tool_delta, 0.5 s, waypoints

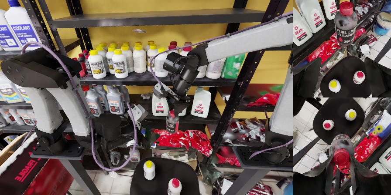R 98 395 425, -45 86 -25, -51 -2 86, 28. L 2 433 369, 81 14 57, 57 3 -82, 81. Camera 375, -2 59 80, 100 4 0

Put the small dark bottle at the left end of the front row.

R526495482507505495472 L504511527501505498499
